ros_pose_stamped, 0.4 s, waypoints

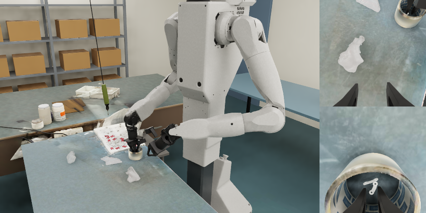R 265 -299 31, 0 17 -99, 99 -10 -1, 14. L 360 -59 160, 6 -66 -75, -100 -9 -1, 34. Base. Head -55 55. Camera 1243 872 882, -67 -66 -34, -70 71 0
right_pose: {position: {x: 0.2650, y: -0.2994, z: 0.0309}, orientation: {x: -0.740, y: -0.667, z: -0.058, w: 0.062}}
right_gripper: {position: 0.0142}
left_pose: {position: {x: 0.3599, y: -0.0590, z: 0.1601}, orientation: {x: 0.687, y: -0.633, z: 0.265, w: 0.239}}
left_gripper: {position: 0.0342}
base: {forward: 0.0000, left: 0.0000, turn_left: 0.000}
head: {pan: -0.960, tilt: 0.967}

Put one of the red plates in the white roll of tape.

right_pose: {position: {x: 0.2694, y: -0.2909, z: 0.0490}, orientation: {x: -0.732, y: -0.675, z: -0.063, w: 0.064}}
right_gripper: {position: 0.0152}
left_pose: {position: {x: 0.3598, y: -0.0592, z: 0.1600}, orientation: {x: 0.687, y: -0.633, z: 0.264, w: 0.239}}
left_gripper: {position: 0.0344}
